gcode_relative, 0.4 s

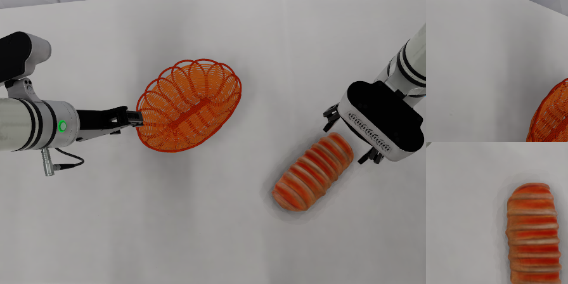R 385 -208 67, -1 18 -98, 78 61 10, 61. L 443 117 77, 34 -44 -83, -2 -88 47, 34. Camera 101 25 779, 39 -5 -92, -11 -99 0

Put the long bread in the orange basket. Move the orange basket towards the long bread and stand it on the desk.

T1 G91 G1 X0.1 Y-0.1 Z0.5 A-0.1 B0.0 C0.3 S61.2
T2 G91 G1 X0.8 Y0.4 Z-0.6 A0.0 B0.1 C-0.1 S33.2
